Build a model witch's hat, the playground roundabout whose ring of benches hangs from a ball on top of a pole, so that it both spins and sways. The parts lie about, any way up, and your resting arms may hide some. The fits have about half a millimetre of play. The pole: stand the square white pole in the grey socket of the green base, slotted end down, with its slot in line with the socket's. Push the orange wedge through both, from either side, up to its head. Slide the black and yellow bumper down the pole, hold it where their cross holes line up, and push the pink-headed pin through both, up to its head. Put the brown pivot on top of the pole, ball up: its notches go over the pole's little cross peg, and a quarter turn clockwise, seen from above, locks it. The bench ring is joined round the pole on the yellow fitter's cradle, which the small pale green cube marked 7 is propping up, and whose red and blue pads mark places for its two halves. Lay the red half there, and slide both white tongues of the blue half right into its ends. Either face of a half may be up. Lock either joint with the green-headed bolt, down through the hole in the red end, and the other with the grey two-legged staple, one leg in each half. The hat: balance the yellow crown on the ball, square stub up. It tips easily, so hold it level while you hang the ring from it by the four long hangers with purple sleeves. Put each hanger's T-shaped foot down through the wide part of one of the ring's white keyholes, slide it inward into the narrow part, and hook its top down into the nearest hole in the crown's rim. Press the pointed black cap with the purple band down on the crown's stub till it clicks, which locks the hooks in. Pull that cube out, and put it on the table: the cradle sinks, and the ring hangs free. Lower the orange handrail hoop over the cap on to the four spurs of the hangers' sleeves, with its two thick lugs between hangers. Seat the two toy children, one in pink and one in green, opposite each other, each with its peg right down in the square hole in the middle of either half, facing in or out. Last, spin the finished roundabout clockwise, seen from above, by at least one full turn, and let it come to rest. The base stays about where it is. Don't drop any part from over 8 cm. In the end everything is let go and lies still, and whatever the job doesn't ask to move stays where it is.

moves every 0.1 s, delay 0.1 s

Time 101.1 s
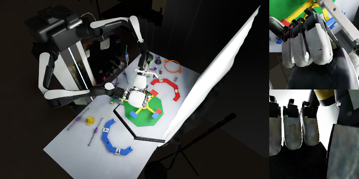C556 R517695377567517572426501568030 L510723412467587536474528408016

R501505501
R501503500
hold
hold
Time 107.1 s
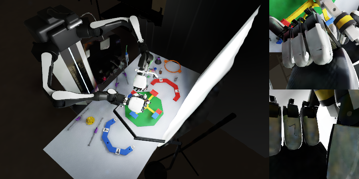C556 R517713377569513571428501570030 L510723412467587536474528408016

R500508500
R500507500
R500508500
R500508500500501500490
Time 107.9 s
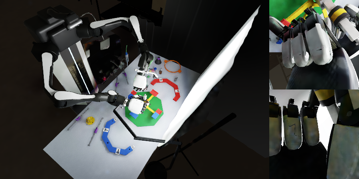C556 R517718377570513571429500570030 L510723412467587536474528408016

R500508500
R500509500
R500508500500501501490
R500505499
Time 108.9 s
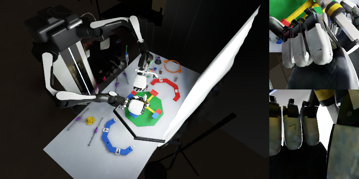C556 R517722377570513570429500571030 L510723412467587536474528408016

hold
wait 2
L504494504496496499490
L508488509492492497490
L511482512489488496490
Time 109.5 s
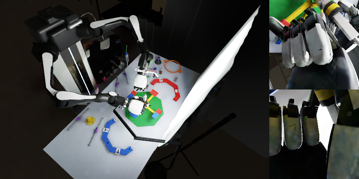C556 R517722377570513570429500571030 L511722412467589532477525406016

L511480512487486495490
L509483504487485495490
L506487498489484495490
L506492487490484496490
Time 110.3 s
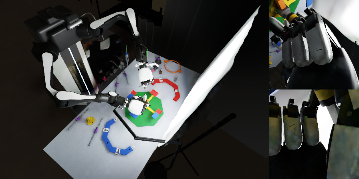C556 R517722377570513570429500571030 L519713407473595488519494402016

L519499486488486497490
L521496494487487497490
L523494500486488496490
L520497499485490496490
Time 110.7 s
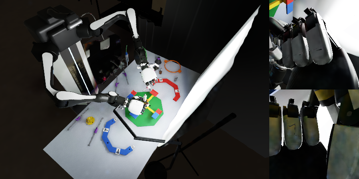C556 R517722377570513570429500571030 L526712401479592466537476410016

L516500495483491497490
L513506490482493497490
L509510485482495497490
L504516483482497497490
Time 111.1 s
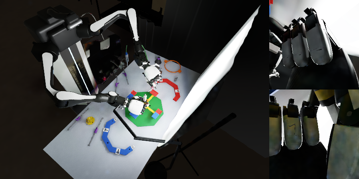C556 R517722377570513570429500571030 L533711399488581443547454425016

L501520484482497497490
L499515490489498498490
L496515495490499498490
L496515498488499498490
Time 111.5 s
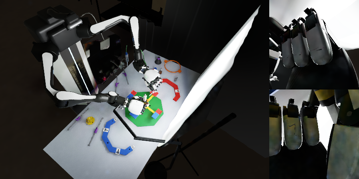C556 R517722377570513570429500571030 L534716395492568427548438437016

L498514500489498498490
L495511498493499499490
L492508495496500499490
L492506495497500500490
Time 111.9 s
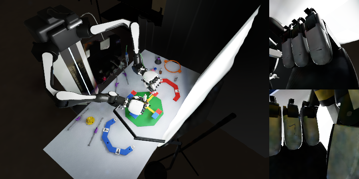C556 R517722377570513570429500571030 L533719395495558419547430447016

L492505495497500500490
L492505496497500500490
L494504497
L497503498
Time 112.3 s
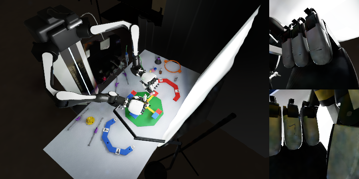C556 R517722377570513570429500571030 L531720393495555417547427450016

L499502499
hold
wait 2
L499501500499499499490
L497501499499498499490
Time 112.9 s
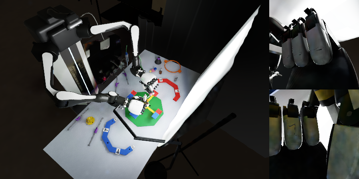C556 R517722377570513570429500571030 L530721393496555416547427450016

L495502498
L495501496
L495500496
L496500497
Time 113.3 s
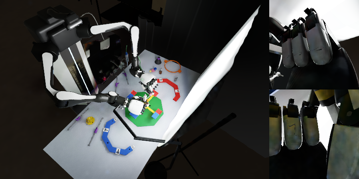C556 R517722377570513570429500571030 L530721392498555416547427451016

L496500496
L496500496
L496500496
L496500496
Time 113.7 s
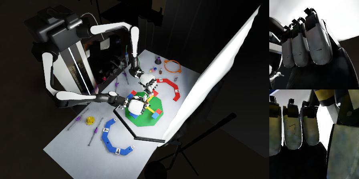C556 R517722377570513570429500571030 L529721391498555416547426451016

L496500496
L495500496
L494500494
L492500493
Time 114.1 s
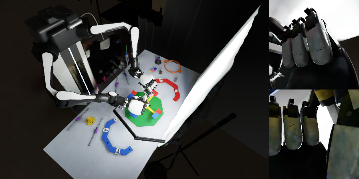C556 R517722377570513570429500571030 L528721390499555416547426451016

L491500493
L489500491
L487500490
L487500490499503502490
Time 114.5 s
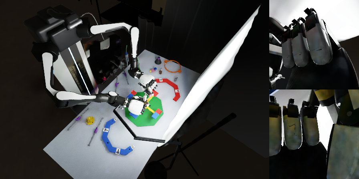C556 R517722377570513570429500571030 L529721390502555417547426452016

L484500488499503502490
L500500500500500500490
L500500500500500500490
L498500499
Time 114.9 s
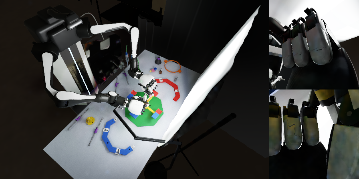C556 R517722377570513570429500571030 L529721390503556417548426452016

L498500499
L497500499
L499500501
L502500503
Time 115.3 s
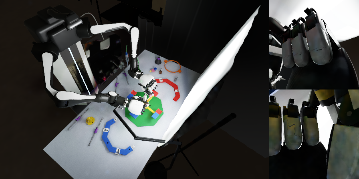C556 R517722377570513570429500571030 L529721390503556417548426452016

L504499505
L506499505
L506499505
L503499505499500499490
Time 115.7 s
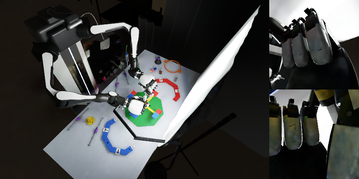C556 R517722377570513570429500571030 L529722390501555417548427452016

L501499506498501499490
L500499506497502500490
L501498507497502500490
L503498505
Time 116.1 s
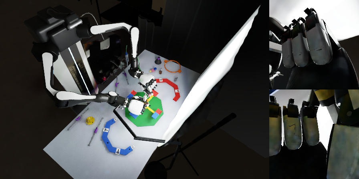C556 R517722377570513570429500571030 L528722391497552415548426453016

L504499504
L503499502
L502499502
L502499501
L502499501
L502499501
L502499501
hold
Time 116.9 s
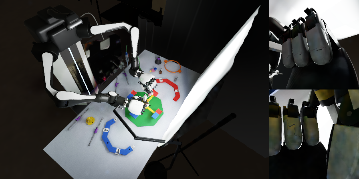C556 R517722377570513570429500571030 L528721392498552414547425454016

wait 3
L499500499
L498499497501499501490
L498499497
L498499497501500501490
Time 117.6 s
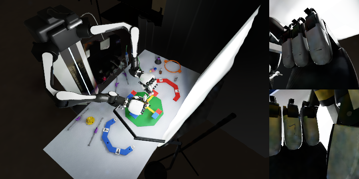C556 R517722377570513570429500571030 L529721392499553415547425453015

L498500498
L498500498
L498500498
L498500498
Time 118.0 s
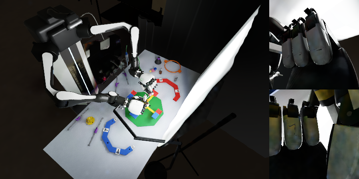C556 R517722377570513570429500571030 L529721392499553415547426453015

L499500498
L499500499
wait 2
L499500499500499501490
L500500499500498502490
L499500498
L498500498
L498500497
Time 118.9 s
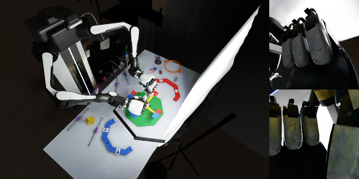C556 R517722377570513570429500571030 L529721391499553415549426453015

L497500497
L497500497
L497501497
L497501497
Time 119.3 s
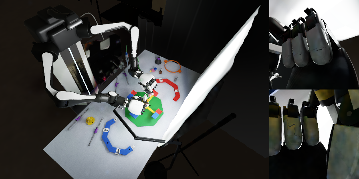C556 R517722377570513570429500571030 L528720391500553415549426453015

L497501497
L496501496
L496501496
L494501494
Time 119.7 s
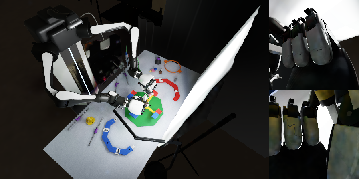C556 R517722377570513570429500571030 L528721390501554416549426454015

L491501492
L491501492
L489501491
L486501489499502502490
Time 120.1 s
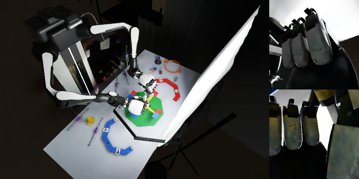C556 R517722377570513570429500571030 L529720390503554416549426454015

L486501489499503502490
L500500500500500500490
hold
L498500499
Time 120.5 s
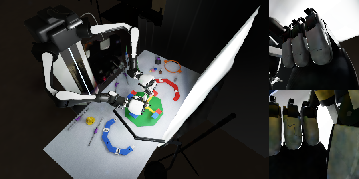C556 R517722377570513570429500571030 L529720390505554416550426455015

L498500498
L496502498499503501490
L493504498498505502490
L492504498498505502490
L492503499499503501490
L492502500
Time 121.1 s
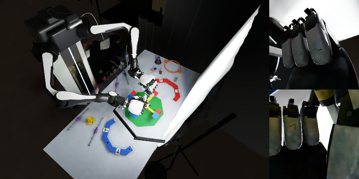C556 R517722377570514570429500571030 L529720390502552414549425456015

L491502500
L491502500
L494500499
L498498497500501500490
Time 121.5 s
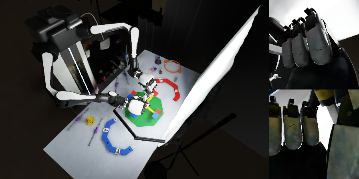C556 R517722377570514570429500571030 L528720390501552414549425456015

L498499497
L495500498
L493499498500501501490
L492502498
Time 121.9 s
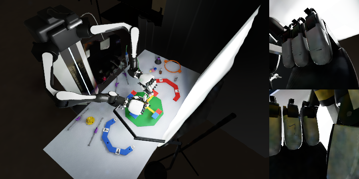C556 R517722377570514570429500571030 L528720391501552415549425455015

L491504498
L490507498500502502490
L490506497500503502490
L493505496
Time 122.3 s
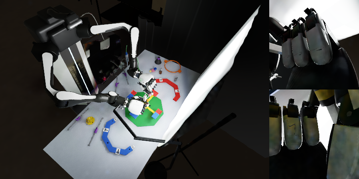C556 R517722377570514570429500571030 L528720391502552414549425456015

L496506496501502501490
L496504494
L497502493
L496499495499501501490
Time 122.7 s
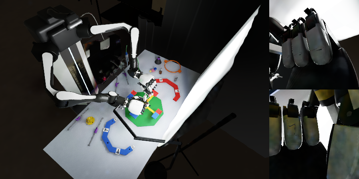C556 R517722377570514570429500571030 L528721391501553415549426455015

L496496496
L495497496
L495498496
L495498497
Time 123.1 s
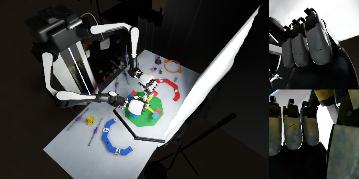C556 R517722377570514570429500571030 L528721390501553415549426455015

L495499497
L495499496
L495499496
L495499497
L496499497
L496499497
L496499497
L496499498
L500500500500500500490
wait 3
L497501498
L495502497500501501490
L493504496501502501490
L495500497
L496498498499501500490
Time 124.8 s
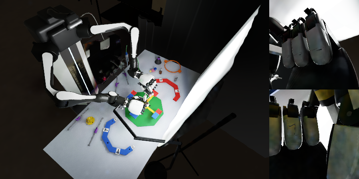C556 R517722377570514570429500571030 L528721390501553415550426455015

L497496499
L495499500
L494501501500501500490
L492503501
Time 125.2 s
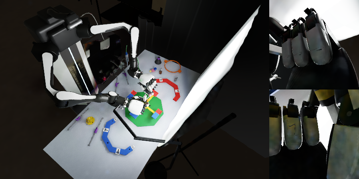C556 R517722377570514570429500571030 L528720390502552415550425455015

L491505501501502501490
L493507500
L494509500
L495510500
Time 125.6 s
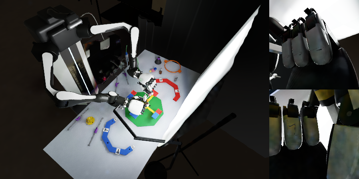C556 R517722377570514570429500571030 L528719391502551414549425456015

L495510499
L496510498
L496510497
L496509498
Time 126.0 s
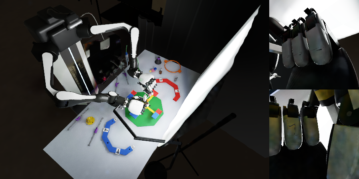C556 R517722377570514570429500571030 L528720391502551414549424457015

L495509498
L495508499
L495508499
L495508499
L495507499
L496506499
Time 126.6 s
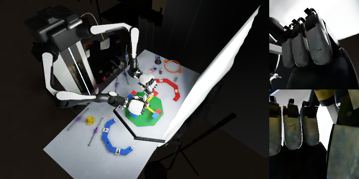C556 R517722377570514570429500571030 L528720391502551414549425456015

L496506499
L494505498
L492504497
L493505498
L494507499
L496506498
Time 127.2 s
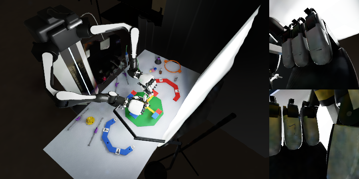C556 R517722377570514570429500571030 L528720390502552414549425456015

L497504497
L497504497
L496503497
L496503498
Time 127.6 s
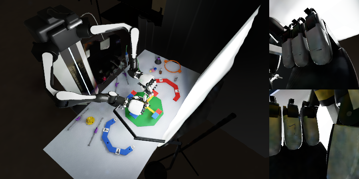C556 R517722377570514570429500571030 L528721390502552415549425455015

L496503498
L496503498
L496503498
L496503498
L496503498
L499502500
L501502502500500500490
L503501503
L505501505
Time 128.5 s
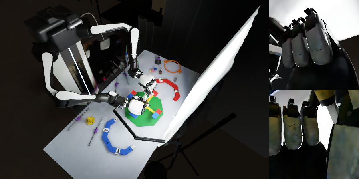C556 R517722377570514570429500571030 L529721390501552414549425455015

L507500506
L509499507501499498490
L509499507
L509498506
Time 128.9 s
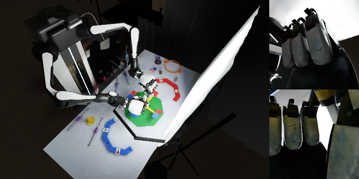C556 R517722377570514570429500571030 L529721390499552414549425455015

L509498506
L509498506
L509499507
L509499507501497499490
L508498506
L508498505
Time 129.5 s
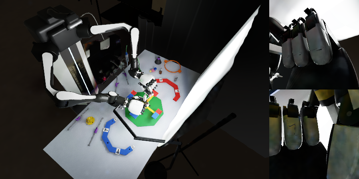C556 R517722377570514570429500571030 L528721390499552415548426454015

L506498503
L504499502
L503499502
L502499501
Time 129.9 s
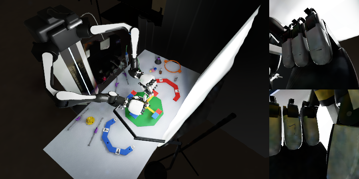C556 R517722377570514570429500571030 L529722391500552415549426454015

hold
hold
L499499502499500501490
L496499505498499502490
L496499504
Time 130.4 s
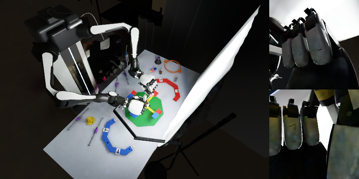C556 R517722377570514570429500571030 L529721391500552414550426455015

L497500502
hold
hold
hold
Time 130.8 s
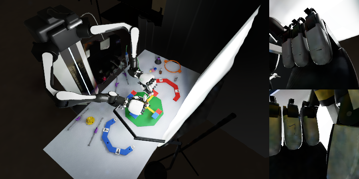C556 R517722377570514570429500571030 L528721392500551414551426456015

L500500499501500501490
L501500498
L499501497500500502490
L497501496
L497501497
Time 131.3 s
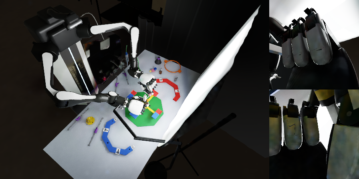C556 R517722377570514570429500571030 L528722392500552415552427455015

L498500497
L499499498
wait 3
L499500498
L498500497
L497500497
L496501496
